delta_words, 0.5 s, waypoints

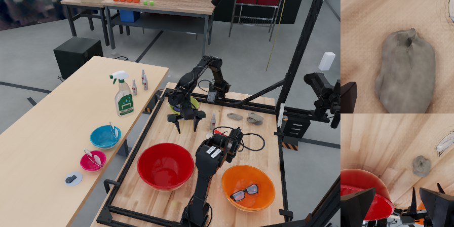R 84 836 877, 9 88 -47, 98 0 19, 73. L 193 916 778, -31 78 54, 87 1 48, 69. Camera 981, 0 64 77, 100 0 0

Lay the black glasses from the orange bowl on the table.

R left 166 down 16 away 158 tipaway 2 cw 52 tipleft 4 open 1 L right 0 tipaway 0 close 1
